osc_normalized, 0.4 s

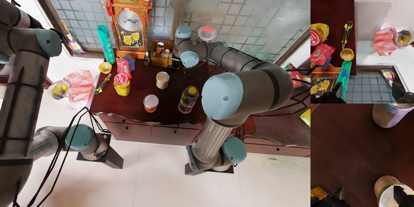R 479 -89 124, 0 0 -100, -67 75 0, 87. L 368 498 427, 49 0 -87, 0 100 0, 87. Camera -184 7 957, 46 2 -89, 8 -100 2

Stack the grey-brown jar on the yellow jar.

[-0.045, 0.152, 0.008, 0.006, -0.006, 0.057, -1.00, 0.000, 0.000, 0.000, 0.000, 0.000, 0.000, -1.00]
